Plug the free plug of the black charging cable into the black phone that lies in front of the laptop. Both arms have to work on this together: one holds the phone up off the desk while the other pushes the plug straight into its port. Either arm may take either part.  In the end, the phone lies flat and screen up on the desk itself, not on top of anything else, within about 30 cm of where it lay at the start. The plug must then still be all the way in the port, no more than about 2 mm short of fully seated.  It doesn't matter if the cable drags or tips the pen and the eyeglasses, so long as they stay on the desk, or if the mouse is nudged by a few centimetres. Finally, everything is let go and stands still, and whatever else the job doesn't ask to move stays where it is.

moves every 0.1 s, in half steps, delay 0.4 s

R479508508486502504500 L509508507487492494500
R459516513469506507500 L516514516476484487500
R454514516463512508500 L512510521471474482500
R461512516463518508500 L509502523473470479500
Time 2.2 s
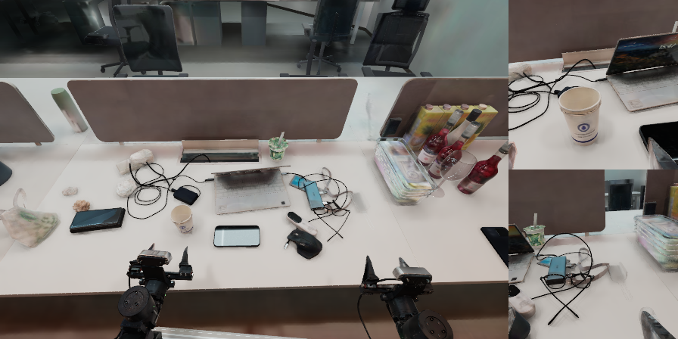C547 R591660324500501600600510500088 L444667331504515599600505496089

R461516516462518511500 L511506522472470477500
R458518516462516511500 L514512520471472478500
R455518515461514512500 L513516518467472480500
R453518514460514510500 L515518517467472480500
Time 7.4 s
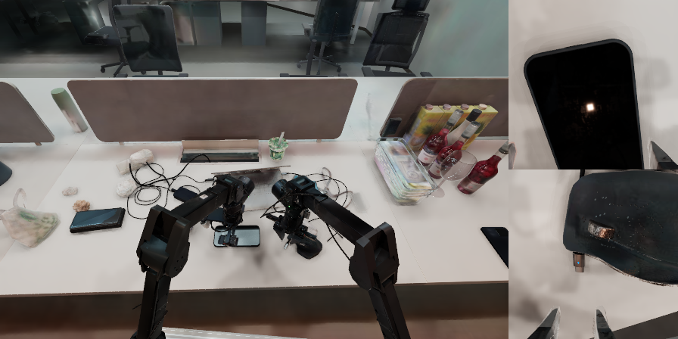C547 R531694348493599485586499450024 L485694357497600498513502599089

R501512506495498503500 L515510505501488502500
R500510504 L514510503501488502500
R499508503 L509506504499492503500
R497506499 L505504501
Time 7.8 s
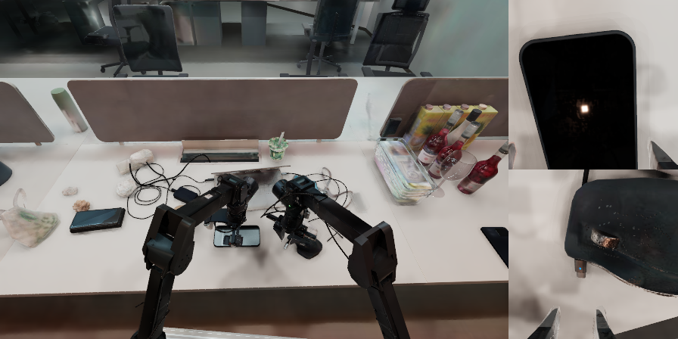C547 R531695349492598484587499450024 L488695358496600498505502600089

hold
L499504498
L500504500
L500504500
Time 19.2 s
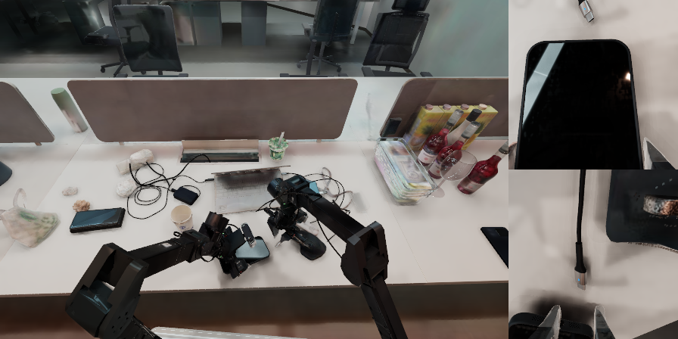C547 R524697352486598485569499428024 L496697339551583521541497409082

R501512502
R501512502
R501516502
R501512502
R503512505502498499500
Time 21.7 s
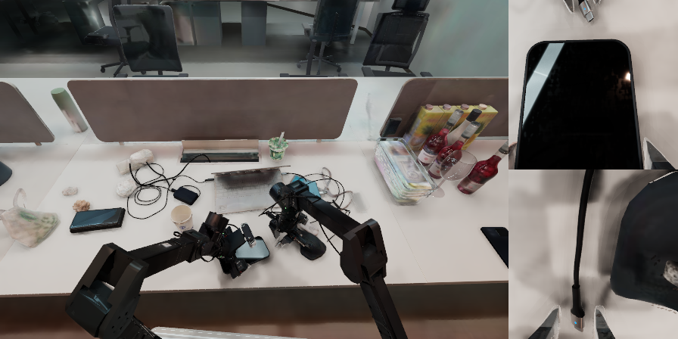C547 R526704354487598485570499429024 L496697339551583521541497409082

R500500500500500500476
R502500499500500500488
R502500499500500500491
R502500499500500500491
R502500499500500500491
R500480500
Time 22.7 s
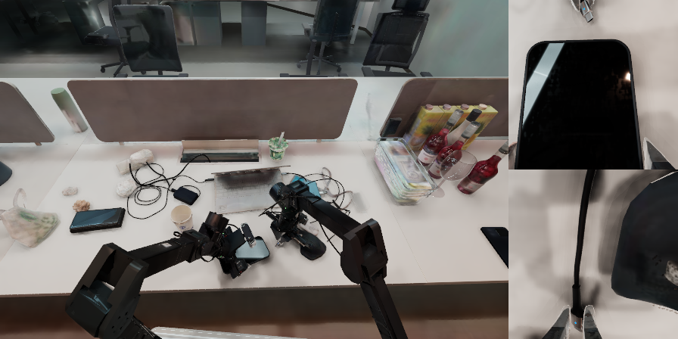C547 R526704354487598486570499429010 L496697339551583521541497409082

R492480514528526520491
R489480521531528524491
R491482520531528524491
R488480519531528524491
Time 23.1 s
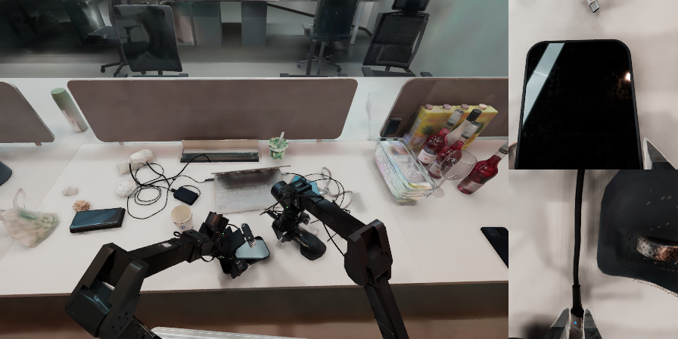C547 R527701353486598486569500428010 L496697339551583521541497409082

R489480521529526522491 L505494504
R488482519526522520491 L509488507502500499490
R490484518521518515491 L510488508
R487484513517514513491 L508490505502500499490
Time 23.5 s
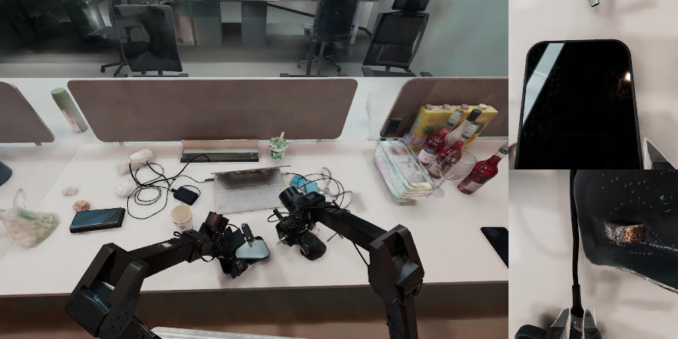C547 R527699353474596508555521419010 L496697339551583521541497409082

R482484509513510511491 L509492504
R478484506512508509491 L509490504502498499490
R480486505511508507491 L508490505
R485488507509506507491 L503496505
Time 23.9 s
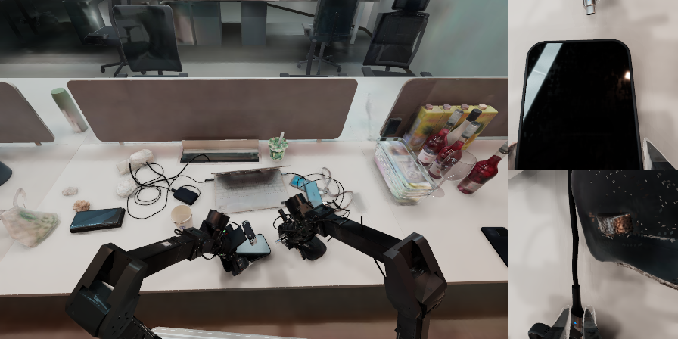C547 R527698354468592522543535417010 L497695341552583521541498409082

R491488508506504506491 L500498504
R493488509505502504491
R495488508
R495488508
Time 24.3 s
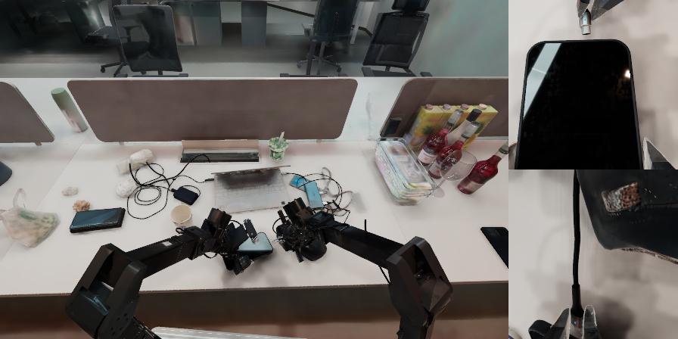C547 R524697354466589529538542417010 L499693341553582522540498409082

R495488508
R495492508
R496494505
R498496504
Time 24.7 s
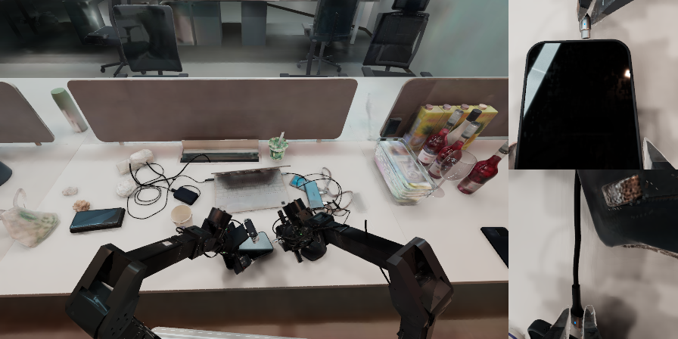C547 R524697354465589530537542417010 L499693341553582522540498409082

R499496503
hold
hold
hold
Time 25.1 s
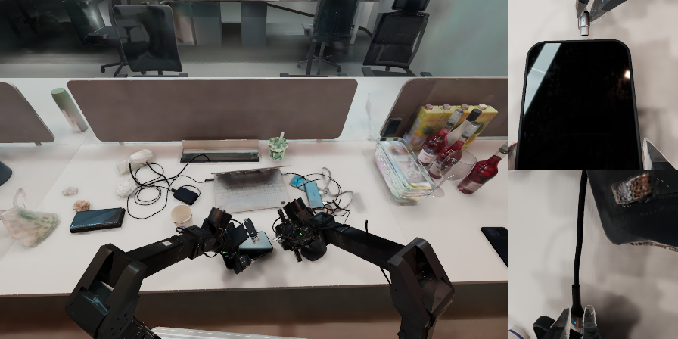C547 R523696355465588531536544417010 L498693342552582523541499409082

hold
R497498502500502500491
R491498505
R492500502
R499506498
R502510496
R502510496
R502510496
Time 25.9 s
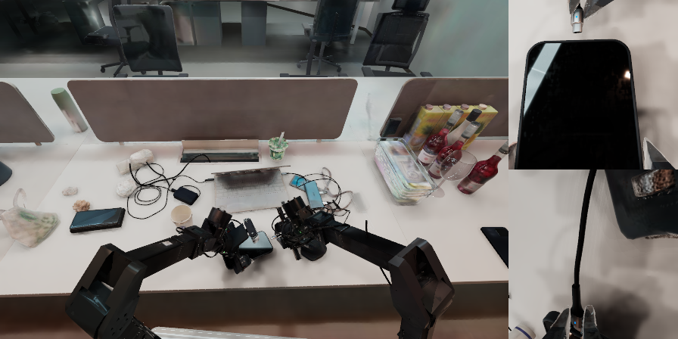C547 R522694356464587533535545418010 L498693342552582523541499409082

R502510496
R502508496
R502506496
R502504499
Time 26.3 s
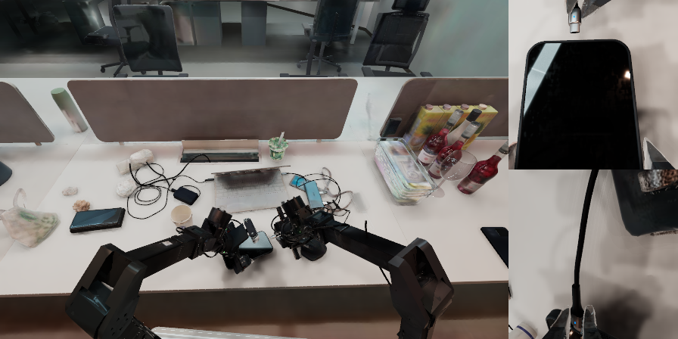C547 R522694356464587533534546418010 L498693342552582523541499409082

hold
hold
hold
hold
R498502497
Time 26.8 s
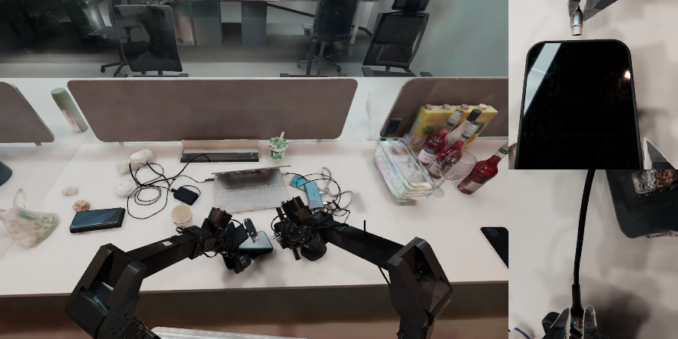C547 R522695356464588532535545417010 L498693342552582523541499409082

R495502496
R492502495
R490500495
R488498496
R488498496
R480498491499496505491 L505496504503502498490
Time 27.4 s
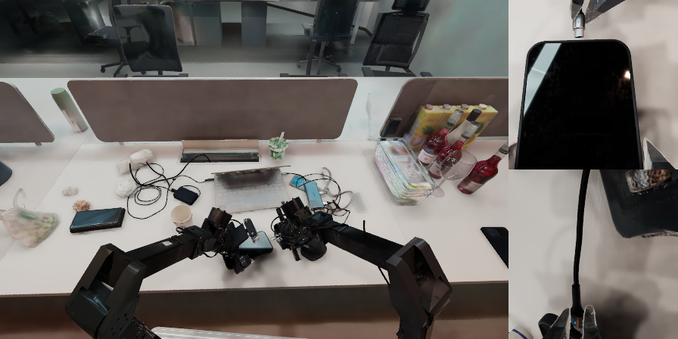C547 R522695355465588532535544417010 L498693342552582523541499409082

R472496484496492509491 L509490511507502496490
R451494469492484514491 L520480521513504490490
R429492452487478522491 L532468530517504483490
R417488443485474525491 L539458537522506478490
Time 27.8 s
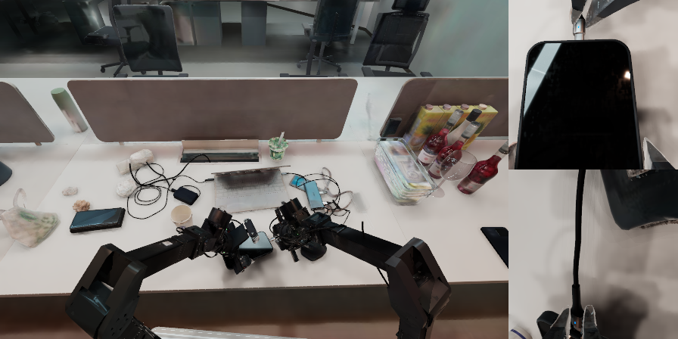C547 R521695354466588532535544417010 L498693342552582523541499409082

R406486433482470529491 L545448543527508475490
R413486433481470527491 L544448539525508476490
R415486432481470527491 L545448536523508477490
R417484431482470529491 L544448534523508477490
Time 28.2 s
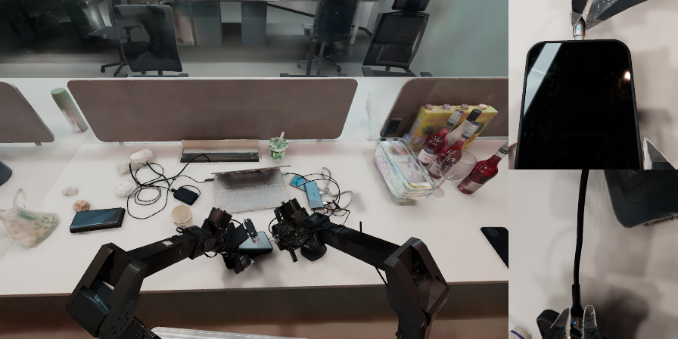C547 R520696355466588533535544417010 L498694342552582523541499409082

R417484431482470529491 L544448534523508477490
R434486444484476524491 L534458526519506481490
R450486455486480520491 L526466517515504486490
R459488462489484516491 L522474513510504489490
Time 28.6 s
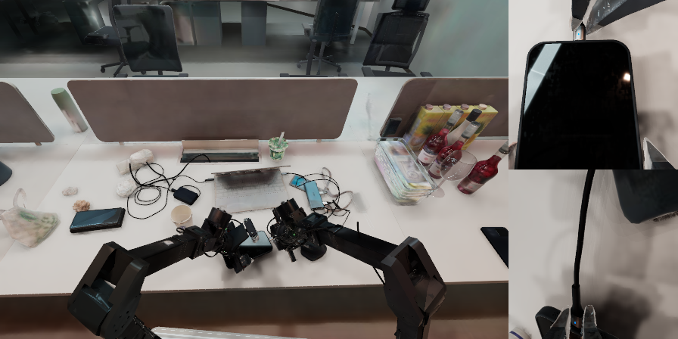C547 R519696355466588533535544417010 L498694343552582524541500409082

R461488465491484517491 L519474512510504489490
R469490472492488514491 L515478510507504491490
R474490476493490511491 L511482507505502492490
R479492480495492510491 L509486504504502495490
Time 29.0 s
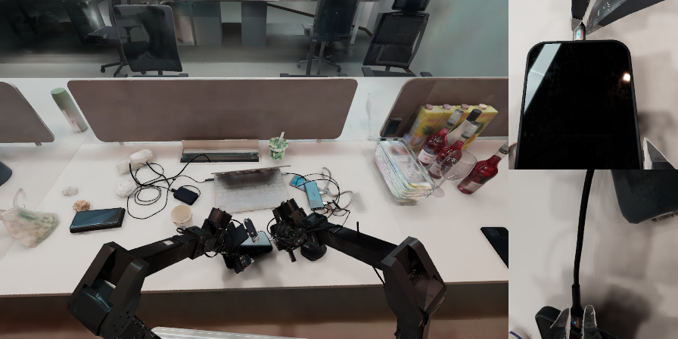C547 R519696355466588533535544417010 L498694343552582524541500409082

R484492484495492508491 L508488502
R488492488497494507491 L505490501502502496490
R493492492498496504491 L503492501501502497490
R498494497 L501496497499500498490
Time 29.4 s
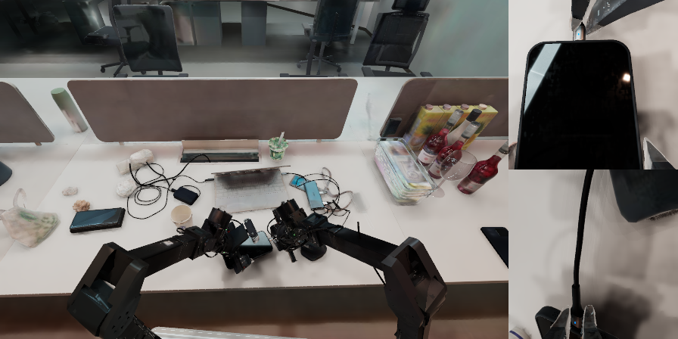C547 R520696355466588533535544417010 L498694342552582524541500409082

R499494498499498503491 L502496496
R499494498 L501496497
R497494499 L502496499
R497494499 L502496499
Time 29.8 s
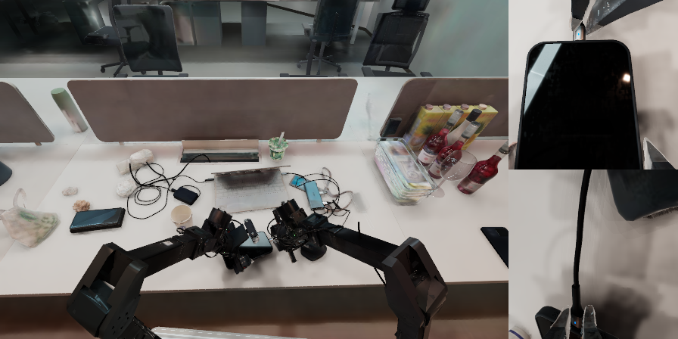C547 R520696354466588532535544417010 L498694342552582523541500409082

R497494499 L502496499
R497494499 L502496499
R497494499
R497496499
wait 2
R499498498500500500525
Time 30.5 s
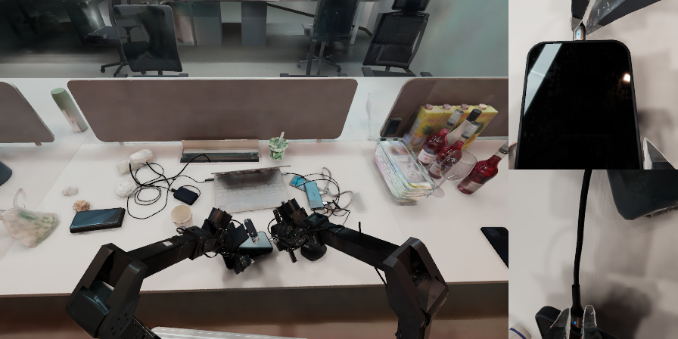C547 R520696354465588532535544417010 L498693342552582523541500409082

R499498498500500500525
R500500500500500500520
hold
hold
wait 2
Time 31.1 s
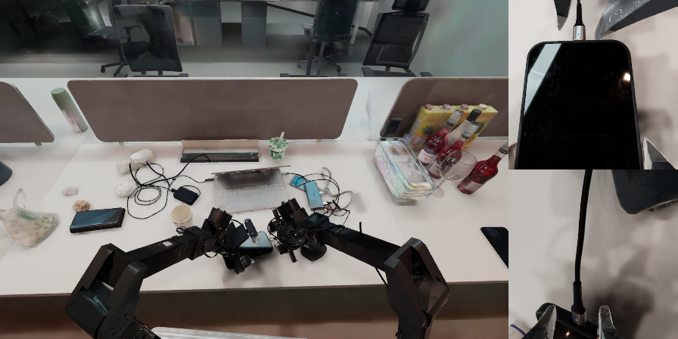C547 R519695354464588532535544417030 L499693342552582523541499409082

R508482505
R514464508
R517450509 L500514500
R519452508 L500524500501500497490
R513470502 L500524500
R510476501 L500522500
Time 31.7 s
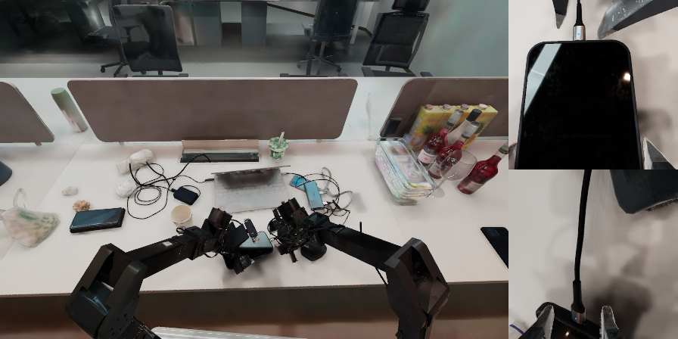C547 R520694354464588531535544417034 L499693342553582523541499409082

R508478502 L501518502
R508476505 L500520500
R507480503 L500518500
R505482501 L500516500
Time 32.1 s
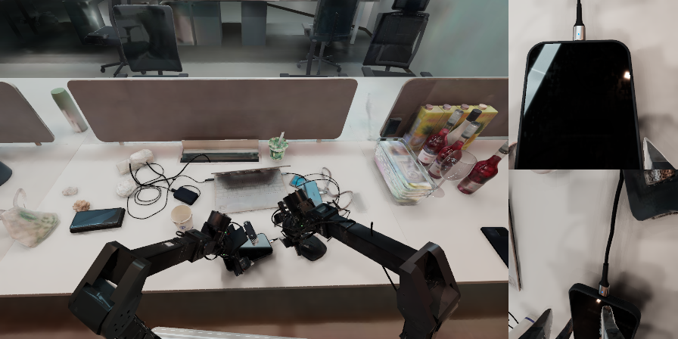C547 R523686356465588532535544417034 L499696341554581523541499409082

R503488501 L500512500
R500492500 L500514500
R498496501 L500518500
R498496501 L497516499
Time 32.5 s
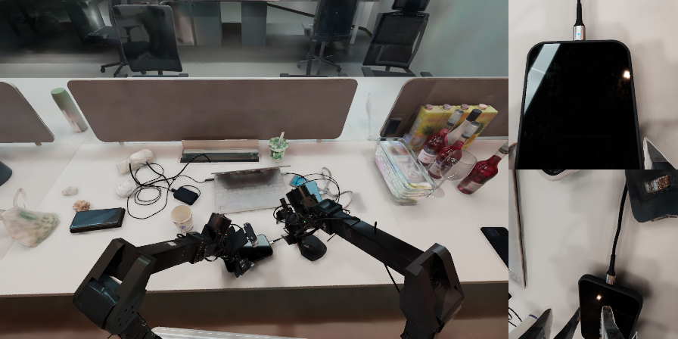C547 R524683356465588532535544417034 L499699342554581524541499409082

R498496501 L497512499
L497510499
L499510498
L499508498
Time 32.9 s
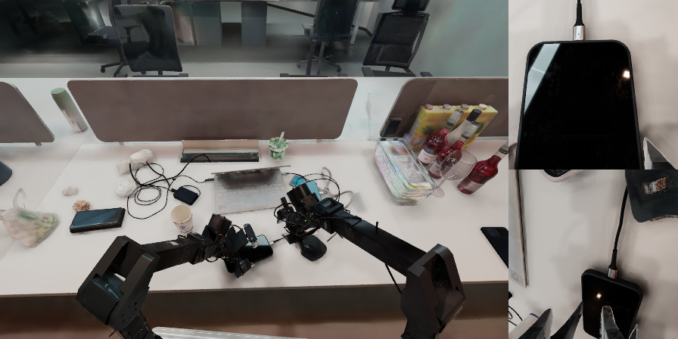C547 R525682356465588532535544417034 L499700342554581524541499409082

L497508499
L499508498
L497506499
L497504499
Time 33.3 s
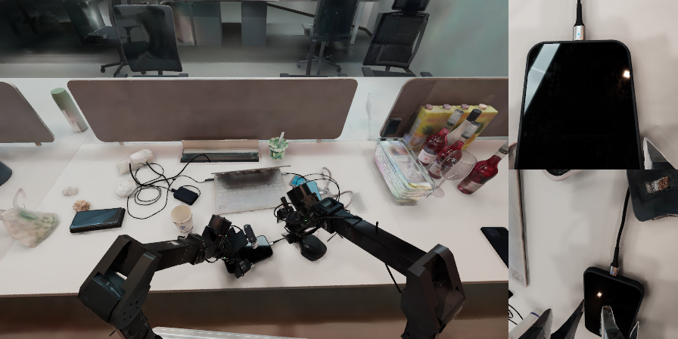C547 R525682356464588532535544417034 L499701342554580524541499409082

L497504499
L497504499
L497502499501500502514
L498502501501500502506
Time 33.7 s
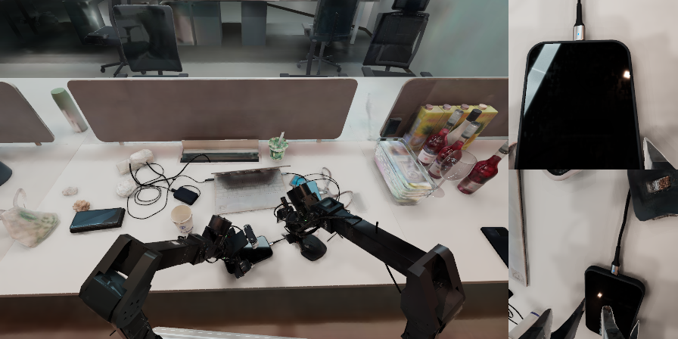C547 R525682356464588532535544417034 L499702342554581524541499409082

L498502501500500500506
L498504497
L496504498
L496504498
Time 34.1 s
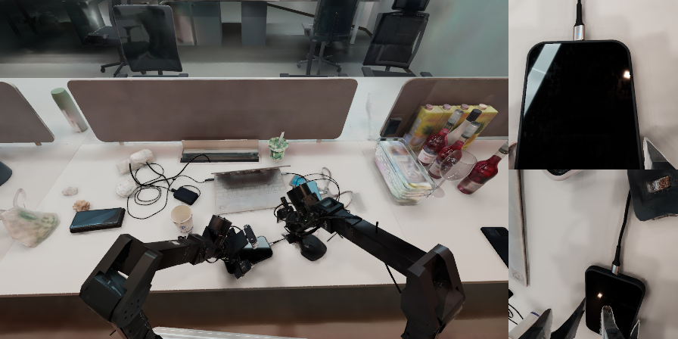C547 R525682356464588532535544417034 L499702342554581524541499409085

L496492498
L496480498
L497454499
L498438501
L487430494
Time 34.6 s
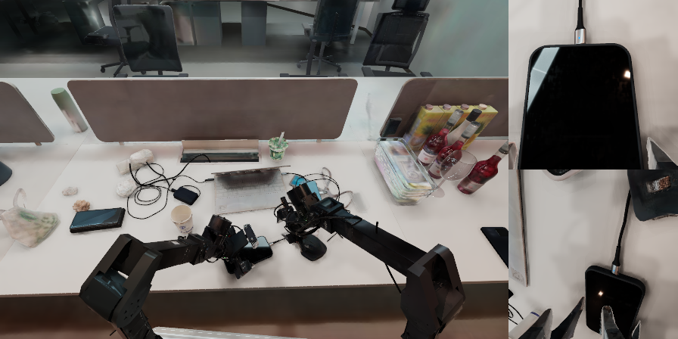C547 R525682356464588532535544417034 L499701342555580524541499409088

L472430484
L476458487
L489486490
L499502494
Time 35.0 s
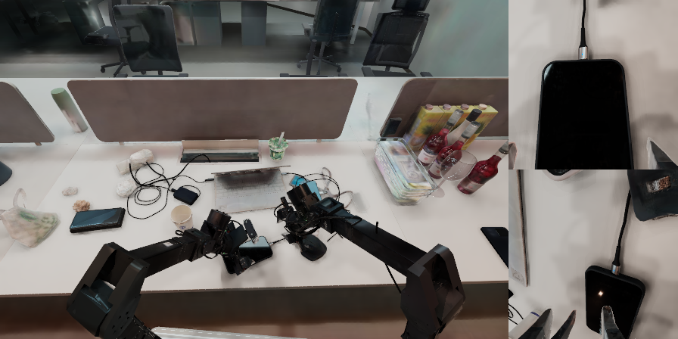C547 R525682356464588532535544417034 L499694342555580524541499409088

hold
hold
hold
hold
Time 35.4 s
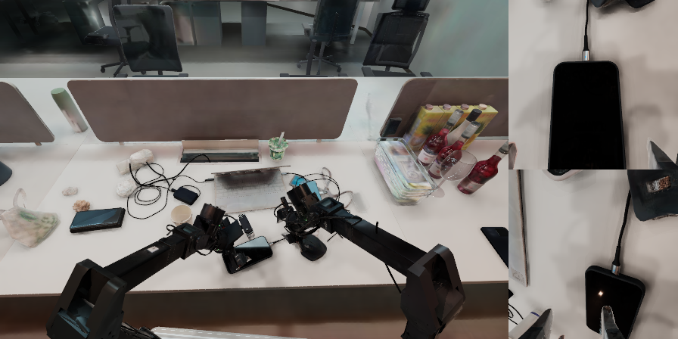C547 R525682356464588532535544417034 L496685341554580524542499409088

hold
hold
hold
hold
hold
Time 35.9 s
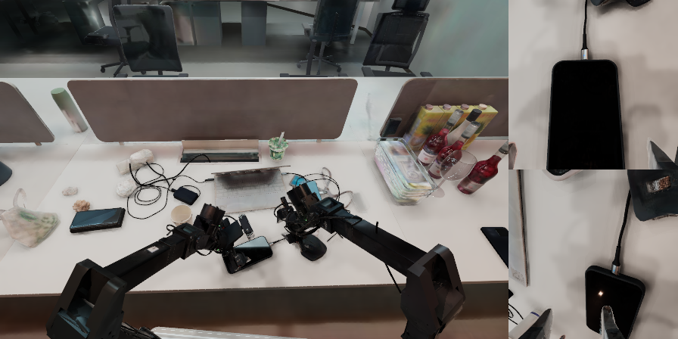C547 R525682356464588532535544417034 L496685340554581524541499409088

hold
hold
hold
hold
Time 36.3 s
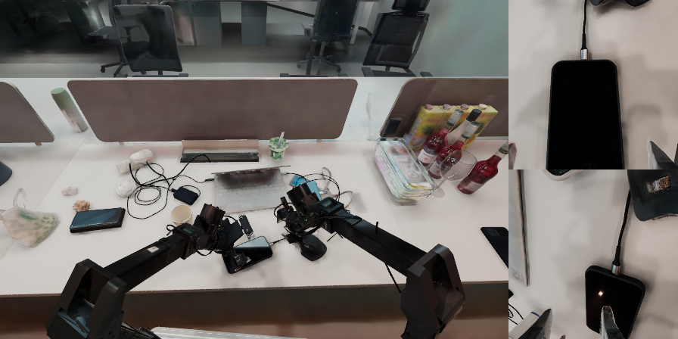C547 R525682356464588532535544417034 L496686340554581523541499409088

done
